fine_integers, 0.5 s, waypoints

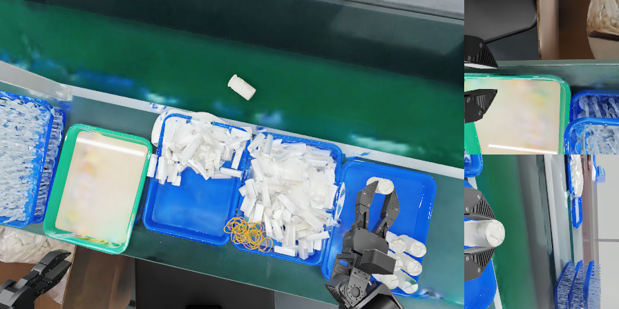R 368 -516 92, 83 -42 -37, -46 -89 -1, 37. L 188 286 94, 35 -20 -92, 90 -20 39, 29. Camera 450 -203 871, 1 7 -100, -1 -100 -7
36825,-51599,9239,23369,-5682,15896,3717,18792,28644,9436,21645,16965,2140,2935

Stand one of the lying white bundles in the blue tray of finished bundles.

36646,-51616,7924,23379,-5637,15851,2194,18783,28669,9430,21640,16962,2140,3030
